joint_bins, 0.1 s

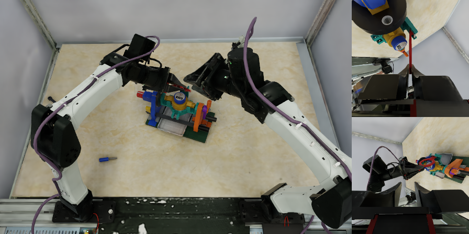R joints 32 72 72 -26 -8 63, 308 -54 307, 67 59 -46, -8 -55 -83, 38. L joints -30 105 94 -46 25 -100, 352 -18 217, 22 -62 -75, 83 -29 48, 6. Camera -167 -35 953, 49 4 -87, 1 -100 -4

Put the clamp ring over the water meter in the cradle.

128 128 128 128 128 128 113 127 117 106 153 126 130 0
